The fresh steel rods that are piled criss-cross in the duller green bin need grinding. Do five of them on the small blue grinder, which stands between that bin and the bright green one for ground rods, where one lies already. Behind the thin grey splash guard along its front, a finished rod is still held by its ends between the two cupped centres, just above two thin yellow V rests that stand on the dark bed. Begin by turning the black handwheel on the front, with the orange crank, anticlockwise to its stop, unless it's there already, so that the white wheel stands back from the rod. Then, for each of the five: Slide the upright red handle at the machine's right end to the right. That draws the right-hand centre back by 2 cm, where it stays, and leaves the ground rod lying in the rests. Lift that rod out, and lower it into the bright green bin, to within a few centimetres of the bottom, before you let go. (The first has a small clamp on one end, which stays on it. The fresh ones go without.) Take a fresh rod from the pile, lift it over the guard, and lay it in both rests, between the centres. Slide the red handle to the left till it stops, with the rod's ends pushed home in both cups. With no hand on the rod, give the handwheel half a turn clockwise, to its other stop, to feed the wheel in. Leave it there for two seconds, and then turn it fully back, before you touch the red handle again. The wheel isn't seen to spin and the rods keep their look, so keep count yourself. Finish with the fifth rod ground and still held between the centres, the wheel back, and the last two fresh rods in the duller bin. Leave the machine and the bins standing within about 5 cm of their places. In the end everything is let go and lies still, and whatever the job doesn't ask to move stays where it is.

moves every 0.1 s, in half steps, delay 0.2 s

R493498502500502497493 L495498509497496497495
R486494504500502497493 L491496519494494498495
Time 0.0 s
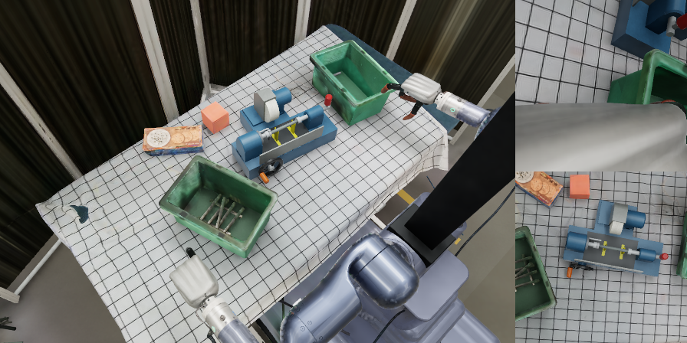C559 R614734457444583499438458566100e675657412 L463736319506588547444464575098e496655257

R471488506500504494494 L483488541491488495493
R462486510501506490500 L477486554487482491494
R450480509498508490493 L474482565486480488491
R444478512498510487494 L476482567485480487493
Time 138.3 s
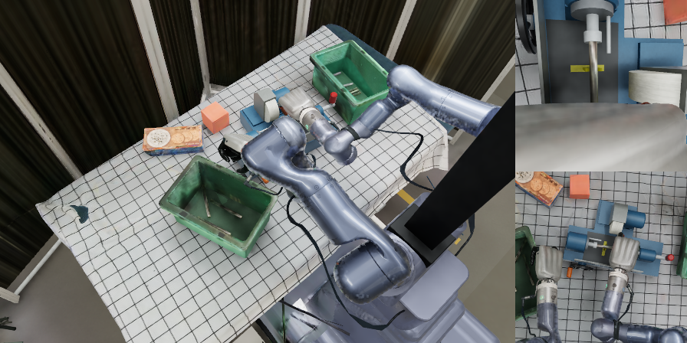C559 R524737441474596512453477585029e586668408 L483728394486599493457500591031e508631343

R491530495 L474500496516470488500
R497520495 L476500495516468488500
R497508497 L478500491516468488500
R498504499 L478500489516468488500
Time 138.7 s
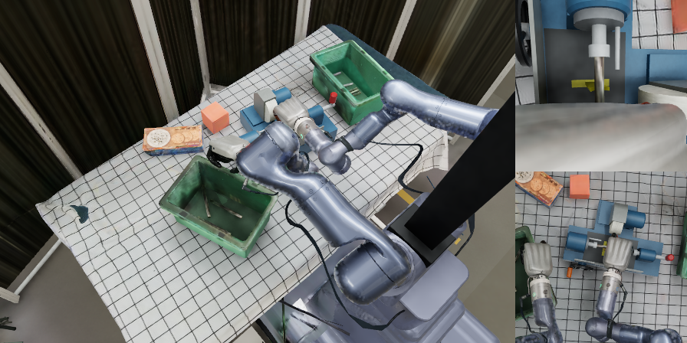C559 R522743440473596512453476585029e585673404 L477728393496600503438495578031e505633341

L479502487515468489495
L479502487515468489495
L481504486515466489500e487518494
L480504483514466491500
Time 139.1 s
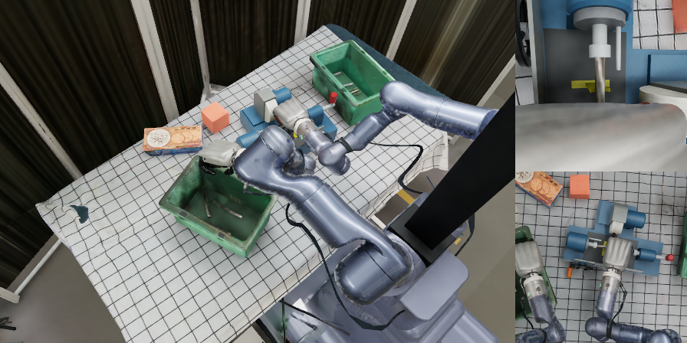C559 R522743440473596512453476585029e585673404 L473728390503599515421493560026e504636341

L483506483514466491500
L482506484512466489500
L482510484512466489500
L482512484513466488500
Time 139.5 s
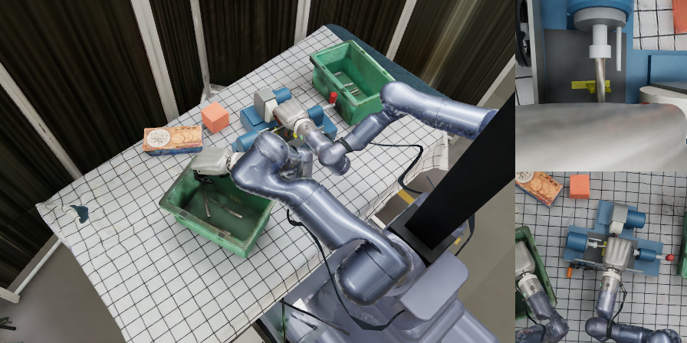C559 R522743440473596512452476585029e585673404 L469730386505597525408495538026e502639340

L482514484513466488500
L482512490511470491500
L490508494507480492500
L490506496505484494500
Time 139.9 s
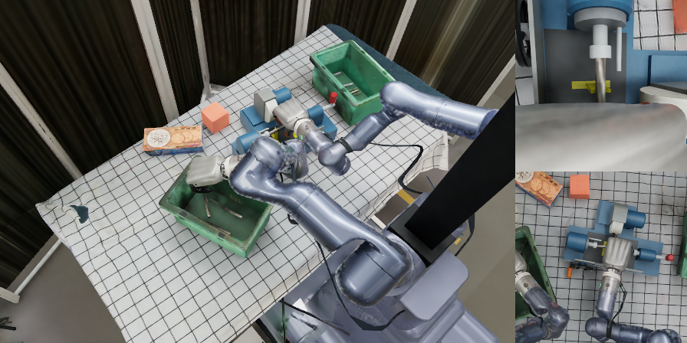C559 R522743440473596512452476585029e585673404 L465732383505593535401500515026e501641339

L489508498507486495500
L491508498507486495500
L491508498505486494500
L494504500504492495500
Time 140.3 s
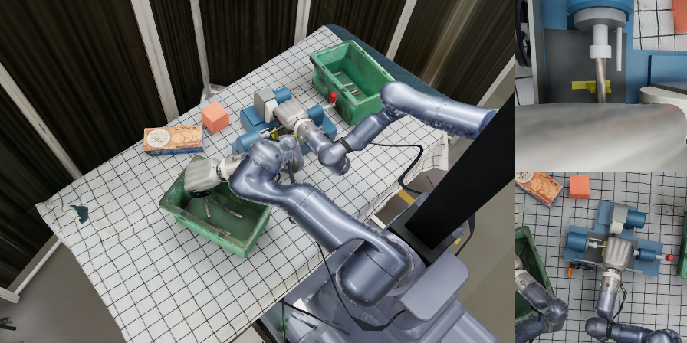C559 R522743440473596512452476585029e585673404 L463734382504592540400503504026e500643339

L494506500503494497500
L493506499505490497500
L496504499503494497500
hold
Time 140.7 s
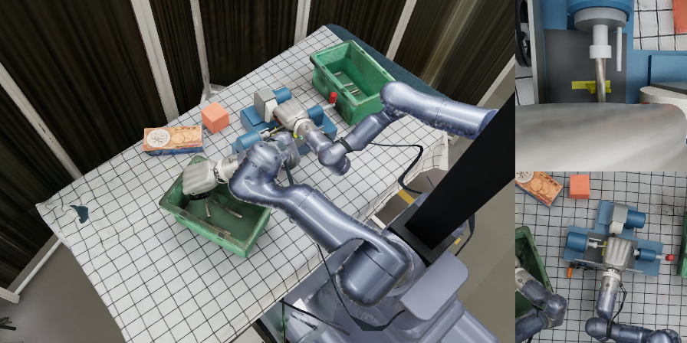C559 R522743440473596512452476585029e585673404 L461735382504590543400506497026e500644339

hold
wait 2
L499514502
L499528502
L503552500
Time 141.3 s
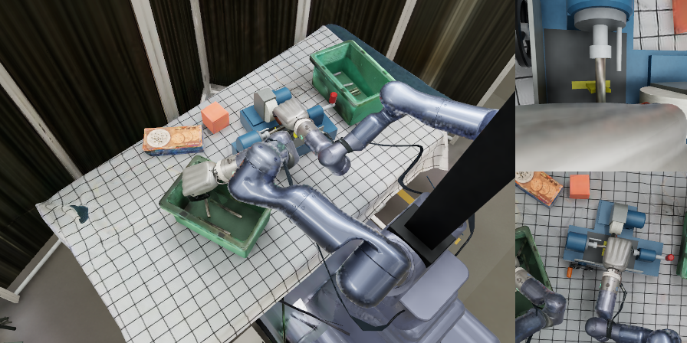C559 R522743440473596512452476585029e585673404 L461736382504590543400506496026e500646339

L502568501
L501560498
L498558499
L494564500
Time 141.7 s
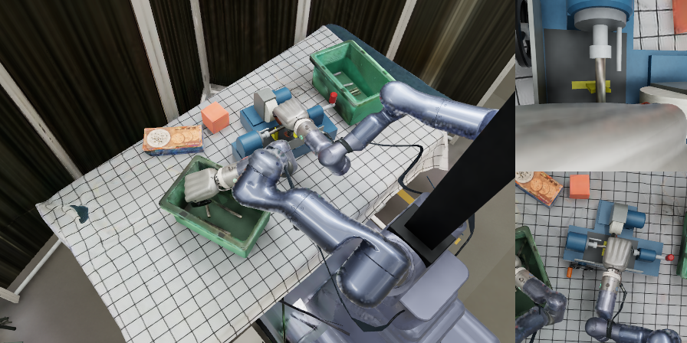C559 R522743440473596512452476585029e585673404 L462748383505590543400507496026e501655341

L498558499
L497544497
L494538500
L496536499
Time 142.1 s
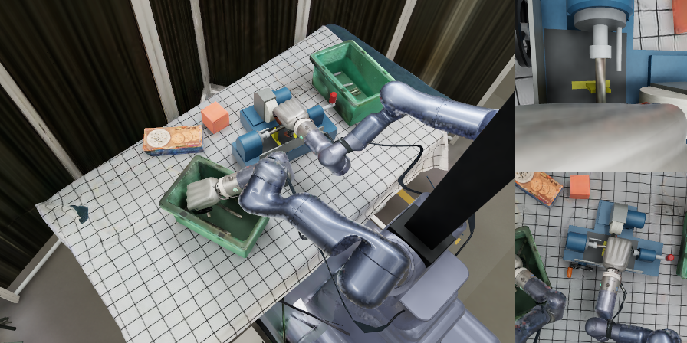C559 R522743440473596512452476585029e585673404 L460758383504590543400507496026e504663342

L498520499
L498516499
L497518500
L498518499
